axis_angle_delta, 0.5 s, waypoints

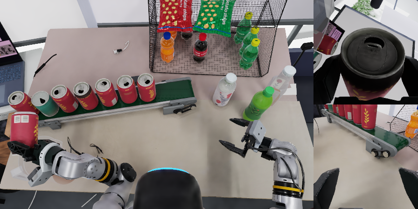R 293 -196 148, 47 85 -25, 88 -48 1, 81. L 190 391 277, 32 94 -12, -36 24 90, 67. Camera 10 -6 853, 47 6 -88, 4 -100 -4

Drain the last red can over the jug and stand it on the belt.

right position: 0.0 0.0 0.0; rotation: -0.86 0.49 -0.11 0.1; gripper: 8.2
left position: 1.0 -0.6 0.9; rotation: 0.64 0.19 -0.74 3.4; gripper: 5.0
